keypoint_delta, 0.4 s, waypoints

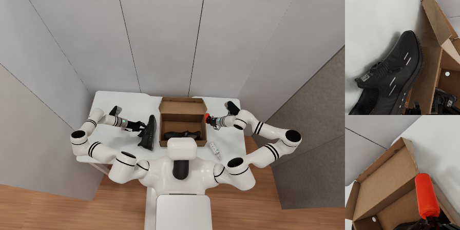R 242 1086 527, -30 87 39, 73 47 -50, 6. L -174 1154 513, 71 69 11, 64 -70 31, 31. Camera 1329, 1 88 47, 100 -2 0

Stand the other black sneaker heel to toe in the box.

R477490505505506491491500490 L460529450513478506513492512
